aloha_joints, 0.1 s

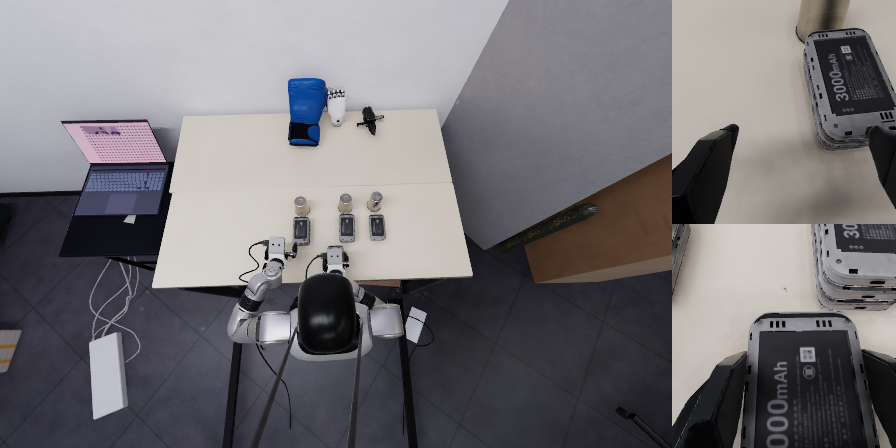R joints -13 -8 49 -28 46 39 -77, 246 -24 31, 81 -4 -59, -3 -100 3, 63. L joints -6 44 -4 -40 -72 53 42, 286 160 76, 81 -11 -58, -14 -99 0, 73. Camera 0 -15 1006, 35 -2 -94, -6 -100 0
[-0.107, 0.765, -0.077, -0.702, -1.264, 0.919, 0.729, 0.89, -0.222, -0.144, 0.857, -0.488, 0.802, 0.685, -1.343, 0.77]

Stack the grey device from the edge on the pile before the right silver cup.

[-0.107, 0.765, -0.077, -0.702, -1.264, 0.919, 0.729, 0.89, -0.070, -0.425, 0.659, -0.826, 0.962, 0.762, -1.275, 0.63]
